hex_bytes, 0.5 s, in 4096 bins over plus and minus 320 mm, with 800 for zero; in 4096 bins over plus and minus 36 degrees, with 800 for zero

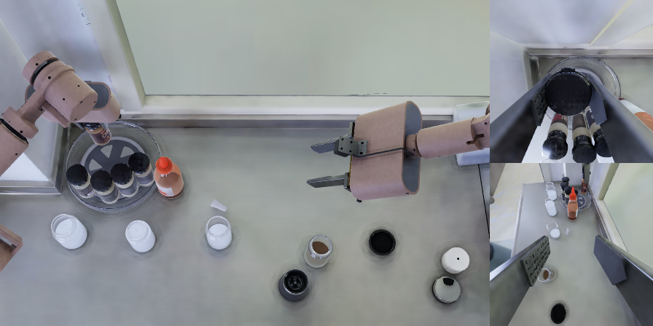R 129 967 389, -70 70 11, 15 -1 99, 58. L -313 1108 543, 0 98 20, 100 0 -1, 40. Camera 1230, 0 93 38, 100 0 0

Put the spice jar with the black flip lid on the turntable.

8008008008008008004C47E67F788E7EA7ED836FFF
